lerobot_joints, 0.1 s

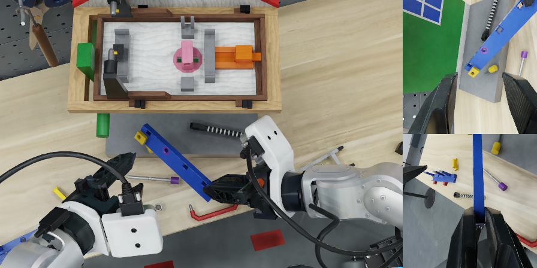R joints -32 -38 44 -3 82 28 -1, 226 16 93, 32 79 -53, 37 -62 -69, 9. L joints -9 49 -11 -16 23 -11 -35, 260 109 141, 55 -61 -57, -70 3 -71, 42. Camera 116 59 791, 26 -6 -96, -24 -97 0
{"right_j1.pos": -32.3, "right_j2.pos": -37.7, "right_j3.pos": 43.8, "right_j4.pos": -3.4, "right_j5.pos": 81.8, "right_j6.pos": 28.1, "right_j7.pos": -1.5, "right_grip.pos": 11, "left_j1.pos": -9.1, "left_j2.pos": 48.7, "left_j3.pos": -10.7, "left_j4.pos": -16.3, "left_j5.pos": 23.4, "left_j6.pos": -11.3, "left_j7.pos": -35.0, "left_grip.pos": 51}

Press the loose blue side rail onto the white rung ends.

{"right_j1.pos": -37.8, "right_j2.pos": -35.2, "right_j3.pos": 45.6, "right_j4.pos": 3.8, "right_j5.pos": 82.2, "right_j6.pos": 31.3, "right_j7.pos": 7.0, "right_grip.pos": 0, "left_j1.pos": -12.7, "left_j2.pos": 49.7, "left_j3.pos": -14.0, "left_j4.pos": -15.0, "left_j5.pos": 28.0, "left_j6.pos": -13.6, "left_j7.pos": -35.8, "left_grip.pos": 50}
